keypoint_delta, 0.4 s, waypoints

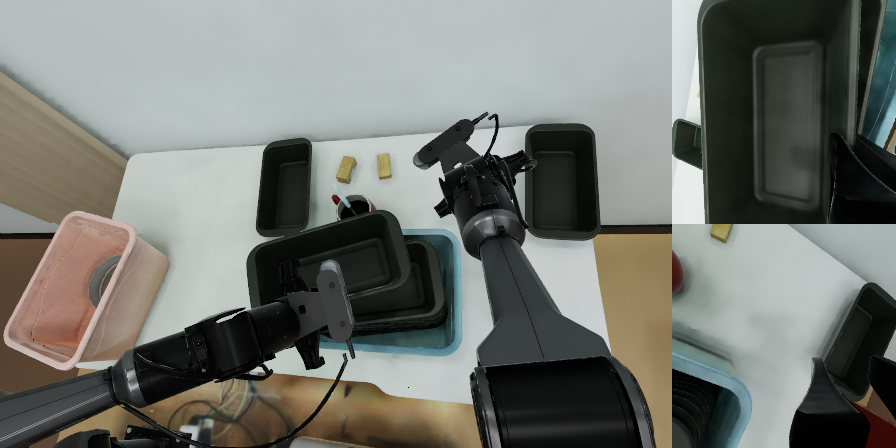R 70 641 311, 11 89 43, 88 -29 38, 38. L -171 599 122, 27 90 35, 19 30 -93, 7. Camera 880, -24 90 37, 97 26 0

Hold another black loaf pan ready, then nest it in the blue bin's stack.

R529544541516503498532501474 L528514493505499500511503487
